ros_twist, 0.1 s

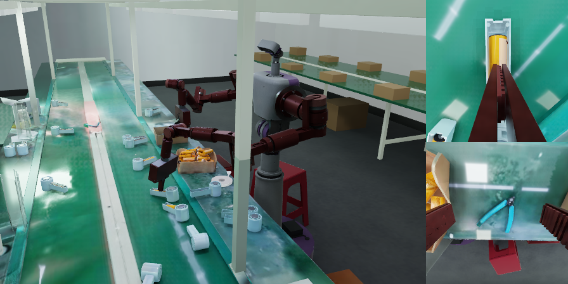R 377 -402 131, -1 -2 -100, 4 -100 2, 92. L 628 80 35, 14 -16 -98, -76 -65 0, 0. Camera 943 1677 857, -32 -88 -34, -94 34 0

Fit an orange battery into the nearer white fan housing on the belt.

right_twist: {linear: {x: 0.000, y: 0.000, z: 0.000}, angular: {x: 0.00, y: 0.00, z: 0.00}}
right_gripper: {position: 0.092}
left_twist: {linear: {x: -0.002, y: -0.002, z: 0.012}, angular: {x: 0.00, y: 0.00, z: 0.00}}
left_gripper: {position: 0.000}
